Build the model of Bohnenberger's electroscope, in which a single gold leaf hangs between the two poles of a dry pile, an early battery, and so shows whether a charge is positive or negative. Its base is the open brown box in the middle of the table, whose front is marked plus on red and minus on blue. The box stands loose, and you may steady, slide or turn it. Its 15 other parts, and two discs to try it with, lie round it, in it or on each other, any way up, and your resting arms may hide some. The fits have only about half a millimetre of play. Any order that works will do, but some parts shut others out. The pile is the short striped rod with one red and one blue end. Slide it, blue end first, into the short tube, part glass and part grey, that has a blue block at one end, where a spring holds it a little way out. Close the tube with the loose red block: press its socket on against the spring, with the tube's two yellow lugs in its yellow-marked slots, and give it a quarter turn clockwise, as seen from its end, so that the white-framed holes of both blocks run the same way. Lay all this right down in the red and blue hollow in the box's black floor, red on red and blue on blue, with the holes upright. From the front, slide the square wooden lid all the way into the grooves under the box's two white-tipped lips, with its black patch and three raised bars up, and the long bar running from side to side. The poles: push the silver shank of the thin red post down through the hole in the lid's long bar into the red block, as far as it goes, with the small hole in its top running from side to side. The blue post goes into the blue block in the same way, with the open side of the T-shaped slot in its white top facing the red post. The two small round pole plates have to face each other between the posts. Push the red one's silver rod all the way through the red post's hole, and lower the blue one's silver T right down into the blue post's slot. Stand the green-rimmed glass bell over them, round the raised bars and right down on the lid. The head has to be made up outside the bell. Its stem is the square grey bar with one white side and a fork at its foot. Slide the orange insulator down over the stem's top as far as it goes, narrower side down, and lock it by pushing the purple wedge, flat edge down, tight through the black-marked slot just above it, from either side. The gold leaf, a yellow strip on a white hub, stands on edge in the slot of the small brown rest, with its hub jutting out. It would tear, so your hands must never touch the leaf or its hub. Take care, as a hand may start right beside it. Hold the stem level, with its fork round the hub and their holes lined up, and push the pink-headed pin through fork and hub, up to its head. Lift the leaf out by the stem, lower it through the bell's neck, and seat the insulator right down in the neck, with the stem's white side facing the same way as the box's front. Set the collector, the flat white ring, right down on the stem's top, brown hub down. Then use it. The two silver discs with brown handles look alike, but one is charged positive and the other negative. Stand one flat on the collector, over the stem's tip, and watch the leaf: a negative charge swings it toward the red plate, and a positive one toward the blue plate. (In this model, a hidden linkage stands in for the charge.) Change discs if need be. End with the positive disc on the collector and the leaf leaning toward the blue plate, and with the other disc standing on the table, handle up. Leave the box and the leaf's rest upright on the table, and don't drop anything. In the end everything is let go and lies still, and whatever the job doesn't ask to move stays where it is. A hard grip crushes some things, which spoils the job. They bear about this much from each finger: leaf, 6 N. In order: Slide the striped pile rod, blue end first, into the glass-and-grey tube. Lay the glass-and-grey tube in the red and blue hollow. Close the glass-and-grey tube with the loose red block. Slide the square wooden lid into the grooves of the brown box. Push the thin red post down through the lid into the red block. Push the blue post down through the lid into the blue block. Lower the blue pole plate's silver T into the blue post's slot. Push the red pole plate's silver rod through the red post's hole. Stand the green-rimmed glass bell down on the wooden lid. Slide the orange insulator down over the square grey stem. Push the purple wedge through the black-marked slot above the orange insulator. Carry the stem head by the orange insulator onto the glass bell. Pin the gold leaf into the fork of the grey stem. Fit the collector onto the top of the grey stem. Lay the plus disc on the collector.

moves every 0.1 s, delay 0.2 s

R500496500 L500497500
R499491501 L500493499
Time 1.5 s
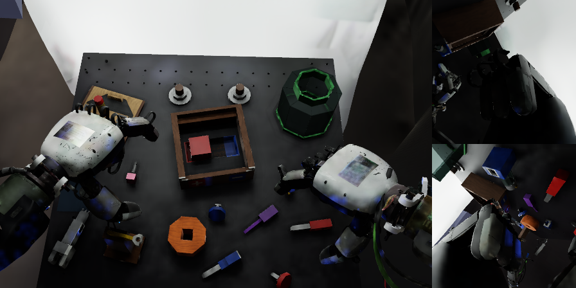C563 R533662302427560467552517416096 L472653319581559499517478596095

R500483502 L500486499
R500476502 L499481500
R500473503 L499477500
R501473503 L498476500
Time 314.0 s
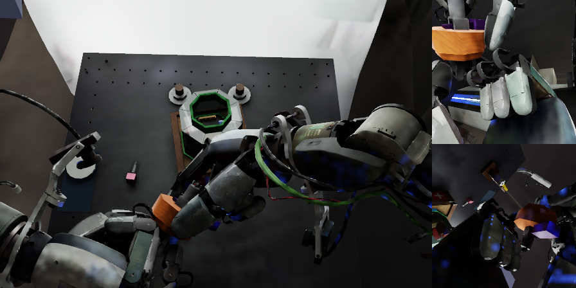C563 R488627292404490473524423441055 L484630286549582529574479436032

R500503500494504500490 L491484492
R502506499489507500490 L483485495500497501500
R503509498485510499490 L476488500500494503500
R503510498485510499490 L468497509499490505500
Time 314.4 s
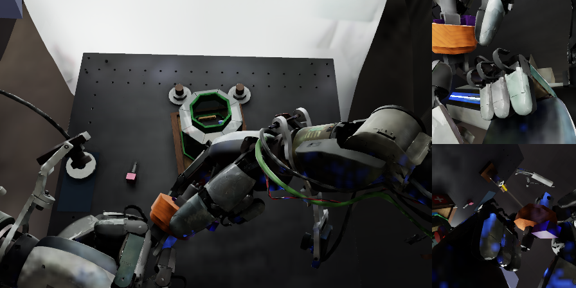C563 R488628292403488478522420444055 L481626284548583529575479437032

R503510497487509499490 L465503515498487506500
R502507497489507499490 L469506515498488506500
R502507497490506499490 L470510519497488506500
R502508498489507499490 L470514521495488507500
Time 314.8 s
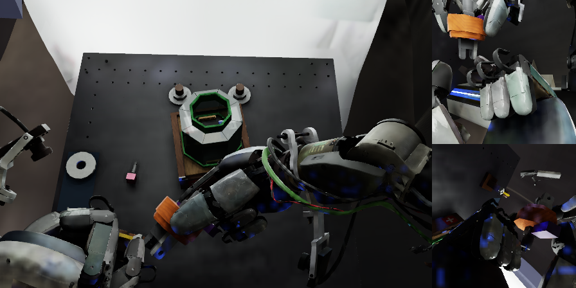C563 R488631292401486494516410458055 L472625287540586532582482446032

R502507498489507499490 L472515521495489507500
R502507498489507499490 L476517522495490507500
R502507498489508499490 L478520524493491507500
R502507497490507499490 L481521524493491507500
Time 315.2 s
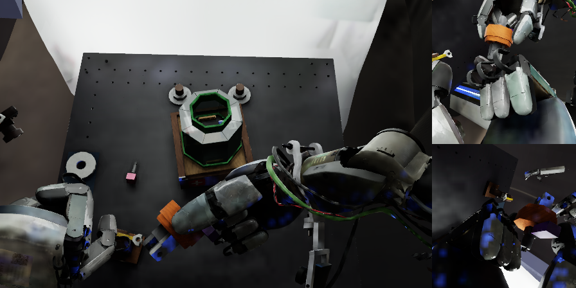C563 R489633291401486506512405471055 L461629294527591531591487460032

R502508496490507498490 L487524526493492506500
R502507497489508498490 L491527526492493506500
R502507497489507498490 L494529527492493506500
R502507497489507499490 L500531527492494505500
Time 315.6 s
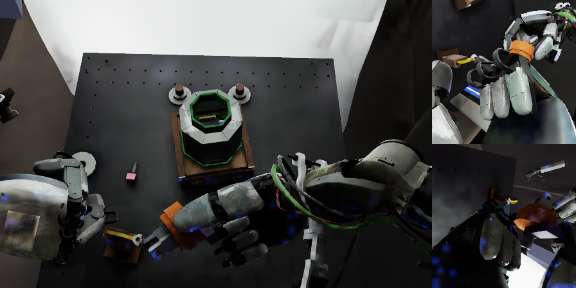C563 R489636291403489520508402485055 L455637303515596525596492473032

R502508497490507499490 L505532526492495504500
R502508497490507498490 L509533525492496504500
R502507497489508498490 L514533523492497504500
R501507497489508498490 L519533522493497503500
